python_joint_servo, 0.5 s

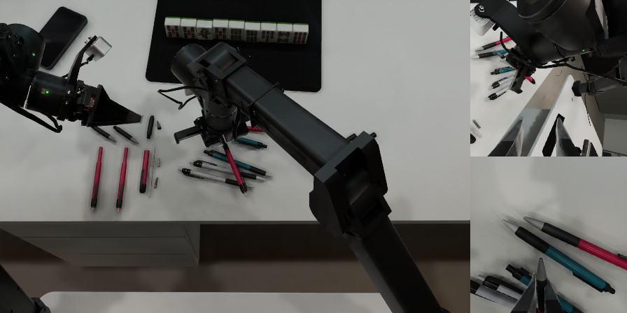R joints 43 144 132 -78 0 20, 360 22 37, 0 0 -100, 37 -93 0, 9. L joints 1 105 87 -80 61 34, 324 162 199, -6 -88 -47, -41 -41 81, 29. Camera 0 1 850, 37 0 -93, 0 -100 0
right.servo_j([0.744, 2.511, 2.310, -1.367, 0.004, 0.357])
right.gripper.move(0.009)
left.servo_j([0.026, 1.836, 1.515, -1.398, 1.061, 0.593])
left.gripper.move(0.029)

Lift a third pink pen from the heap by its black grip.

right.servo_j([0.737, 2.197, 1.839, -0.976, -0.006, 0.886])
right.gripper.move(0.000)
left.servo_j([-0.003, 1.820, 1.473, -1.319, 1.064, 0.531])
left.gripper.move(0.030)
